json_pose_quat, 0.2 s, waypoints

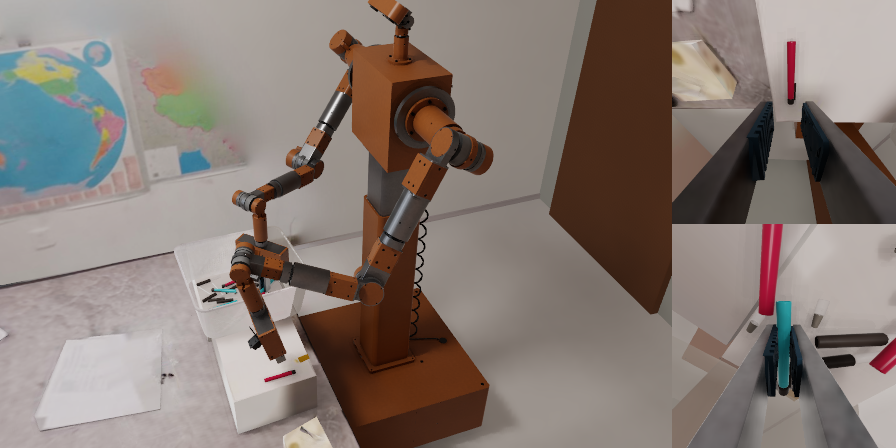R 420 16 140, 1 1 -100, 67 -74 0, 8. L 474 379 220, -26 0 -97, 1 -100 0, 21. Base. Camera 731 1517 1408, -28 -78 -56, -94 34 0
{"right": {"position": [0.420, 0.016, 0.140], "rotation": [0.003, -0.933, -0.359, -0.004], "gripper": 0.008}, "left": {"position": [0.474, 0.379, 0.220], "rotation": [0.001, -0.991, -0.004, 0.131], "gripper": 0.021}, "base": [0.000, 0.000, 0.000]}

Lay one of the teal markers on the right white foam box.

{"right": {"position": [0.418, 0.015, 0.150], "rotation": [0.002, -0.933, -0.359, -0.001], "gripper": 0.000}, "left": {"position": [0.476, 0.380, 0.231], "rotation": [0.001, -0.992, -0.004, 0.129], "gripper": 0.022}}
